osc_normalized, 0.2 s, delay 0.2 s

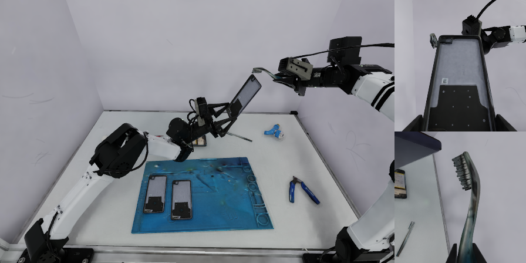R 458 -261 365, 62 71 -33, 63 -21 74, 15. L 393 -104 266, 13 -84 53, -97 -21 -9, 73. Camera -168 5 656, 76 1 -65, 2 -100 1

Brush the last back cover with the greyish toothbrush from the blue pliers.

[0.014, 0.022, 0.011, 0.022, 0.010, 0.003, 1.00, 0.015, -0.022, 0.032, -0.064, -0.012, 0.004, -0.33]
